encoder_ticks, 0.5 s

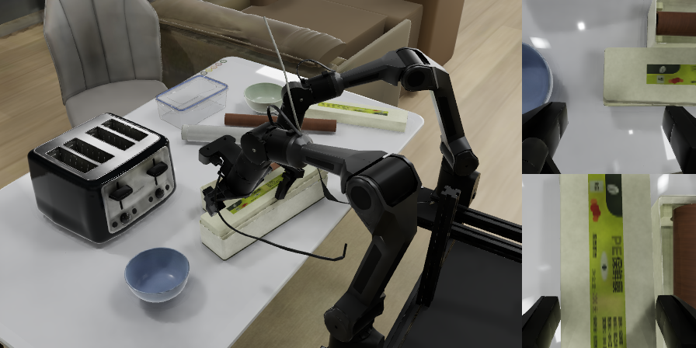R joints 40 115 -95 11 54 -36, 336 37 102, 10 33 -94, 96 -27 1, 69. L joints -14 84 -63 0 48 -5, 325 201 175, 46 -12 -88, -26 -97 -1, 71. Camera -233 948 939, 43 -67 -60, -84 -54 0
2504,3353,963,2177,2667,1636,69,1885,3006,1327,2053,2598,1995,71

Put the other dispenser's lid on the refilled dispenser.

2496,3342,1031,2216,2580,1590,56,1885,3006,1327,2053,2598,1995,70
